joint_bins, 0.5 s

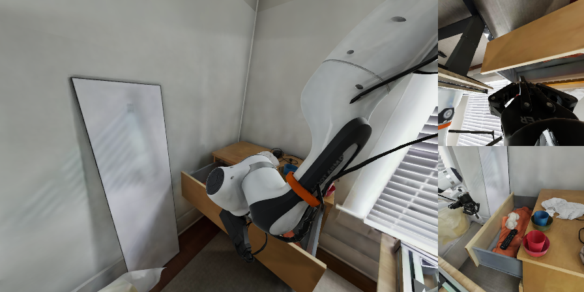R joints 29 29 2 -123 -35 113 161, 408 109 21, -16 -69 -71, 97 -24 1, 0. Camera 245 522 461, 72 -60 -36, -62 -78 8

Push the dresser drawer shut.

147 157 111 142 136 145 131 0
